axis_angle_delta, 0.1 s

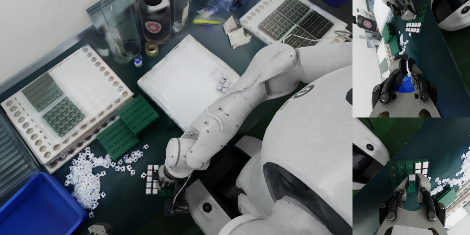R 196 289 33, -2 43 -90, 65 69 31, 15. L 205 487 129, 30 -76 -58, -65 28 -71, 0. Camera 158 261 819, 23 -20 -95, -66 -75 0

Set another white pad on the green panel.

right position: -0.5 0.5 -0.1; rotation: 0.22 0.18 -0.96 0.1; gripper: 0.8
left position: 0.0 0.0 0.0; gripper: 0.0
